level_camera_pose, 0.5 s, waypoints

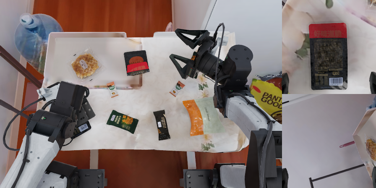R 97 669 371, -77 11 62, -8 96 -27, 97. L -227 771 193, -22 91 35, 87 1 50, 97. Camera 864, -1 95 32, 100 1 0
R524667343423511562492596473097 L443693298478591535587501550097

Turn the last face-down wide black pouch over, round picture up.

R524667343423511562492596473098 L439713305478591535586501551098
